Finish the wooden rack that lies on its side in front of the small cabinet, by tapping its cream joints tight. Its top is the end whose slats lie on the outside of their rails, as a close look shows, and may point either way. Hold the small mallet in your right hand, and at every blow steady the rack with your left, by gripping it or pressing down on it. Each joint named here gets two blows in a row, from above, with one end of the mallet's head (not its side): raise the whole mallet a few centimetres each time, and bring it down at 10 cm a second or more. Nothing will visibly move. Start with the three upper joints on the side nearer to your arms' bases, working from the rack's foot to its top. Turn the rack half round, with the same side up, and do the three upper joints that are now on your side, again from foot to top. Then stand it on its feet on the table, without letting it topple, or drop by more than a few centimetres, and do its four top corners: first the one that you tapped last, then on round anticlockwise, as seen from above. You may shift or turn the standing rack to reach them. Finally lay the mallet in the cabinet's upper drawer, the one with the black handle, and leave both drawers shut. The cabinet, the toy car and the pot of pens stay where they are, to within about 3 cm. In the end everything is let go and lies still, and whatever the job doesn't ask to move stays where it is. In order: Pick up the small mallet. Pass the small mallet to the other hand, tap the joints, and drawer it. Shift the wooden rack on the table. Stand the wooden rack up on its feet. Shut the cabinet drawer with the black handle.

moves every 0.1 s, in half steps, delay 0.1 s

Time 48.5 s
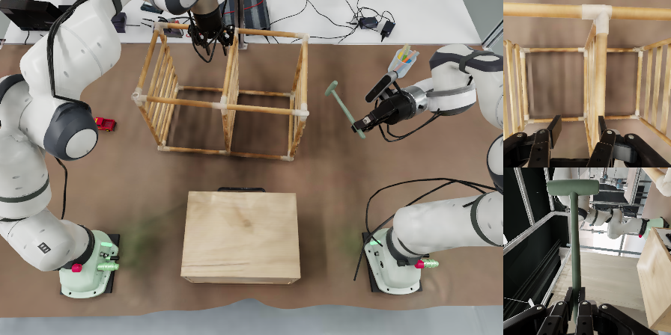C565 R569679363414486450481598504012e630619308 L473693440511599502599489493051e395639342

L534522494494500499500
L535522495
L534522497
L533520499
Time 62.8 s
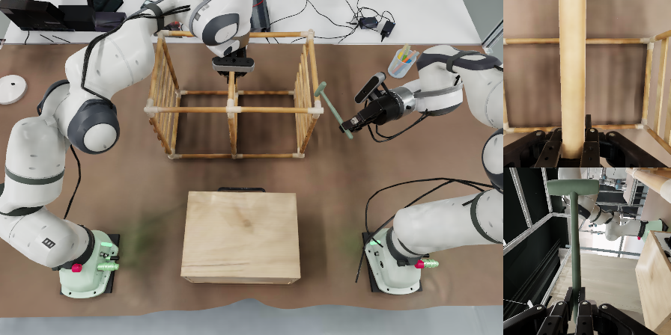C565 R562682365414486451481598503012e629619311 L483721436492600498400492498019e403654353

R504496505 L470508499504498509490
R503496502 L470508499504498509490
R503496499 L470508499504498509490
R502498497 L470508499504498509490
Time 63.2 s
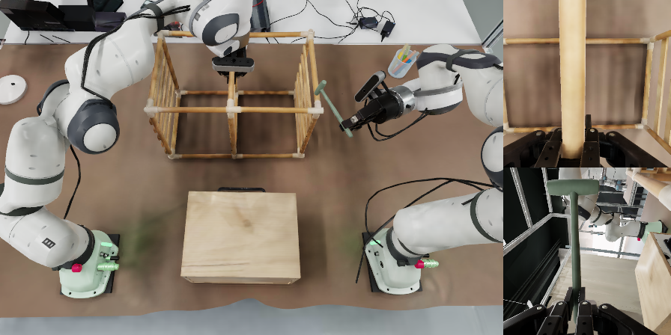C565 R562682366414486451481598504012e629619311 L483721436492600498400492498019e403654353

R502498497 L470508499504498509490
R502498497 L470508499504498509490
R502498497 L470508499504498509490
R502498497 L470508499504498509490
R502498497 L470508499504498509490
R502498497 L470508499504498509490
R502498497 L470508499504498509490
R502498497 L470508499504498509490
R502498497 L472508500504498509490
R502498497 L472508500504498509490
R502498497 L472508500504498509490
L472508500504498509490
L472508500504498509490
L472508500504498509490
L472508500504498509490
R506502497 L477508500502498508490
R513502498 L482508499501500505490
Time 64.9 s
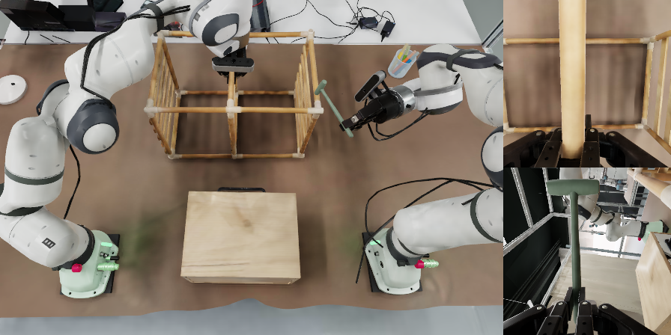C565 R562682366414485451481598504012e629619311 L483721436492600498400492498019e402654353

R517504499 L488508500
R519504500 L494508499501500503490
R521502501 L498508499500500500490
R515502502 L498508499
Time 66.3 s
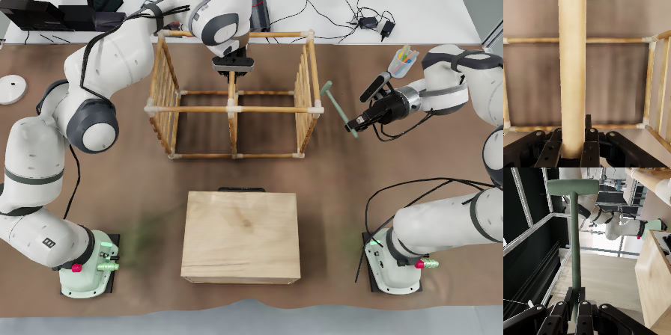C565 R566682366414486451482598503012e630619311 L483721436493600498400493498019e402654354

L494508494
R501500503 L493508496
R504500505 L493508496
R504530505493500496490 L494508494
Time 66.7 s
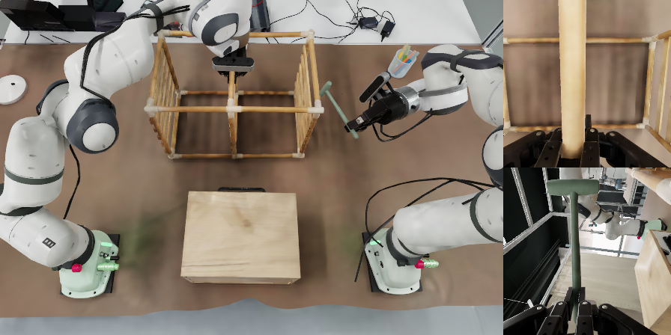C565 R566682365414486451481598504012e629619312 L483721436493600498400493498019e402654354

R504560505485498491490 L493508496
R503586506478498487490 L494508494
R499602509474498485490 L494508494
R496610511472498484490 L494508494
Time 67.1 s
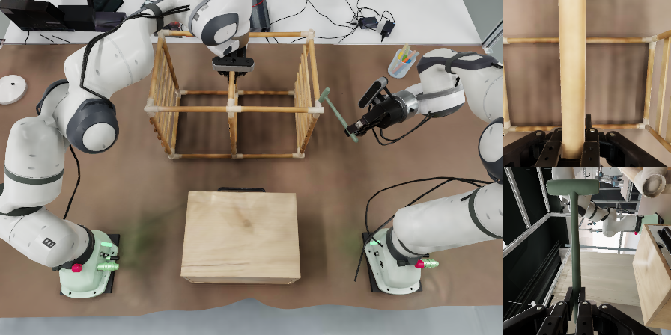C565 R567689365415485450485599497012e629620316 L483721436493600498400493498019e402654354

R495546509491502492490 L494508494
R493480508508504502490 L493508496
R492430509520506505490 L493508496
R493394508529508510490 L494508494
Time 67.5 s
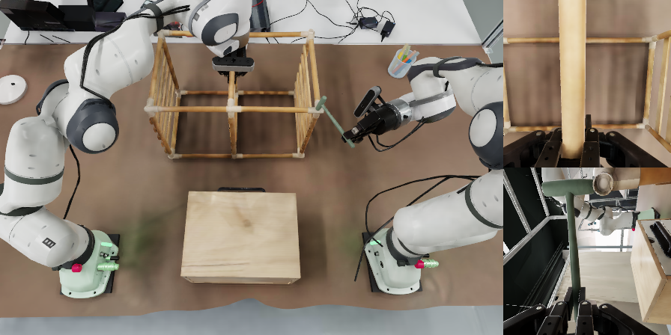C565 R567695365415483450485599492012e629621323 L483721436493600498400493498019e402654354

R492438505517506503490 L494508494
R493496500500504496490 L494508494
R493550500484502488490 L494508494
R495588501474502485490 L494508494
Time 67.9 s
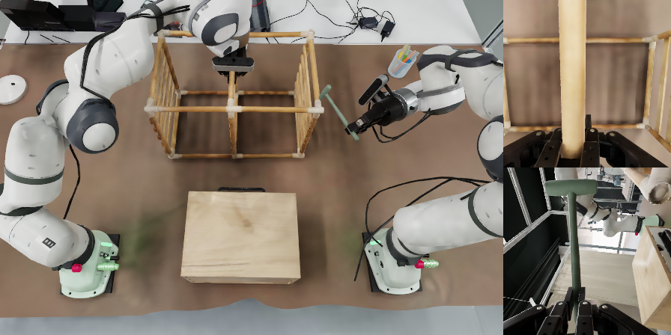C565 R567687366415486449483599501012e629620317 L483721436493600498400493498019e402654354

R494608503471500483490 L494508494
R494548506486502492490 L494508494
R493480508504504500490 L494508494
R461428507519506504490 L494508494
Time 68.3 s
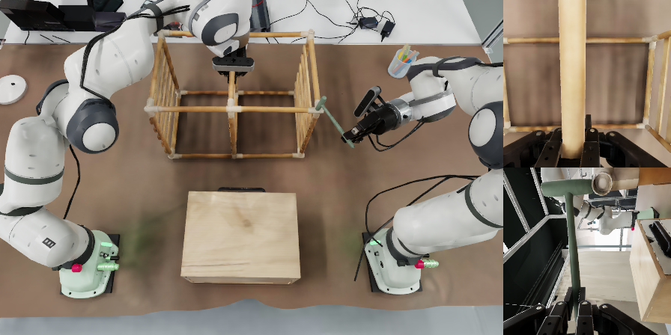C565 R567696365415483449486599492012e628621323 L483721436493600498400493498019e402654354

R428392504527508509490 L494508494
R403406496522514506490 L494508494
R392436487513518501490 L494508494
R390472486505522496490 L494508494
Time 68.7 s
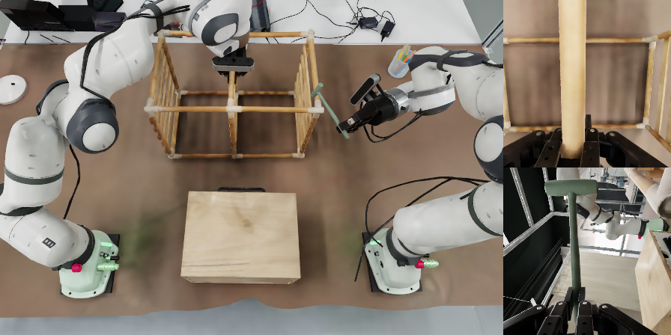C565 R559684366415484450480598503012e628619316 L483721436493600498400493498019e402654354

R392492487498526496490 L494508494
R392500490496528495490 L494508494
R396502492493528496490 L494508494
R397500493494528494490 L494508494
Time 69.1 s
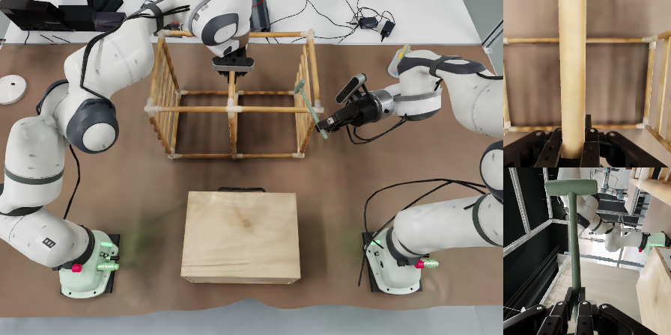C565 R543682365411485457479598508012e626619307 L483721436493600498400493498019e402654354

R397498493494528494490 L494508494
R402498493494526494490 L494508494
R402498493494526494490 L494508494
R404498494494526494490 L494508494
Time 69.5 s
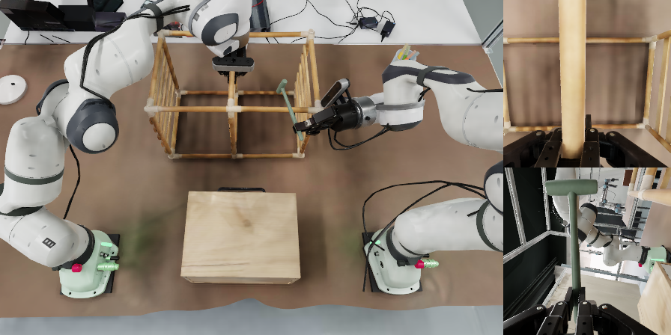C565 R528682364407484466480598510012e625619301 L483721436493600498400493498019e402654354

R405498495494526494490 L494508494
R405500495493526496490 L494508494
R407500496493528496490 L494508494
R500500500500500500490 L494508494
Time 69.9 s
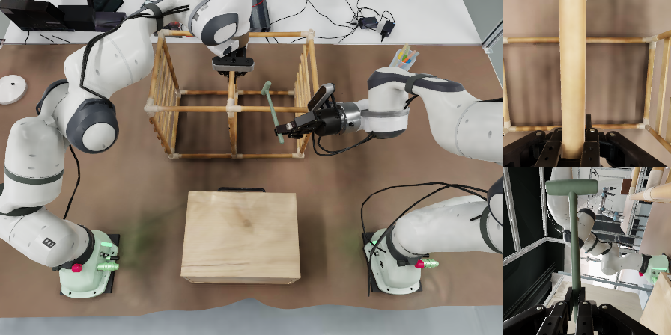C565 R517682362405485471481598511012e624619298 L483721436493600498400493498019e402654354

R500500500500500500490 L494508494
R515500502 L494508494
R512496512 L494508494
R508498510 L494508494
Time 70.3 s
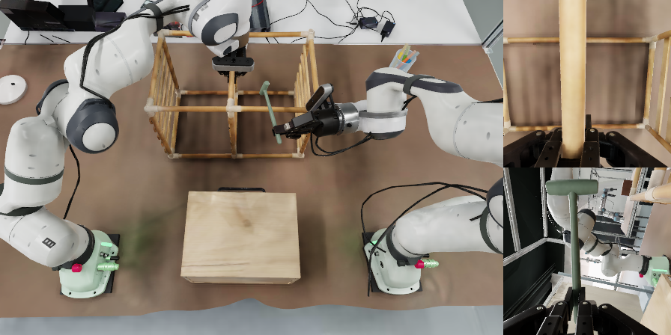C565 R515682361405485471481597511012e624619298 L483721436493600498400493498019e402654354

R506498506 L494508494
R506498506 L494508494
R506500506 L494508494
R504500505 L494508494
L494508494
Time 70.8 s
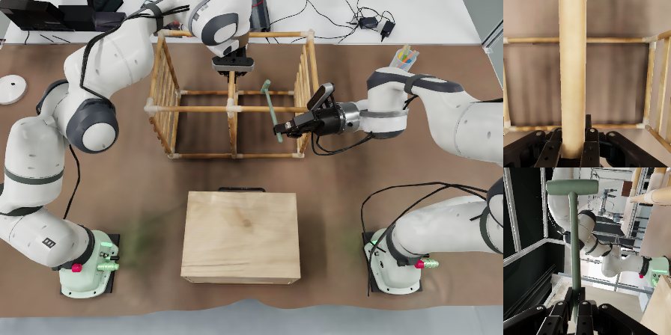C565 R516681362405485472481597512012e624619298 L483721436493600498400493498019e402654354

L494508494
L494508494
L494508494
L494508494
R484486484497512498490 L494508494
R471472471497524498490 L494508494
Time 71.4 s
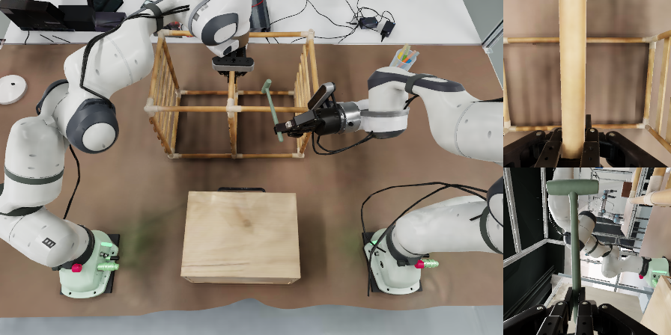C565 R516681363405484472480597511012e624619297 L483721436493600498400493498019e402654354

R444476476495530497490 L494508494
R427488478497530494490 L494508494
R418500489497528494490 L494508494
R415510503497526494490 L494508494
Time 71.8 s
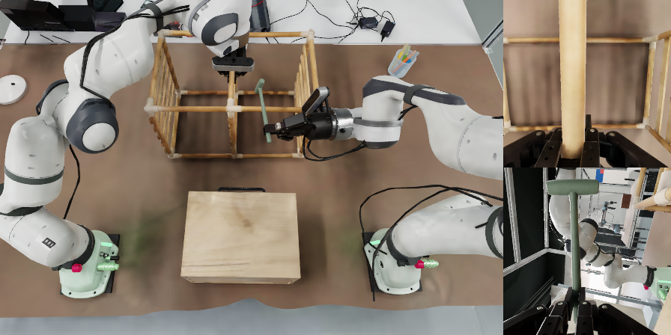C565 R507678360403483482481597511012e626620291 L483721436493600498400493498019e402654354

R411516513498526496490 L494508494
R404516520500526496490 L494508494
R398518523500526496490 L494508494
R392522525499526495490 L494508494
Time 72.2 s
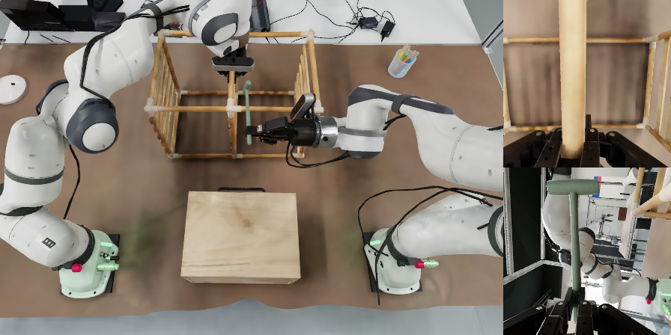C565 R495678359402484492483598511012e624620290 L483721436493600498400493498019e402654354

R392522525499524495490 L494508494
R408524522499522495490 L494508494
R422522521499520495490 L494508494
R448520521499516495490 L494508494
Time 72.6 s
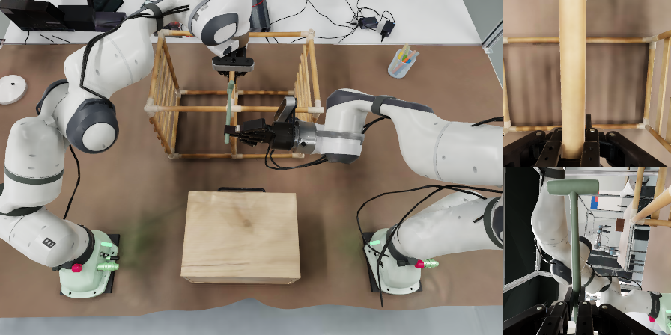C565 R482679360401484501484598512012e620619296 L483721436493600498400493498019e402654354

R469516517500512496490 L494508494
R490544513491508495490 L494508494
R505572512484506495490 L494508494
R514594508476504497490 L494508494
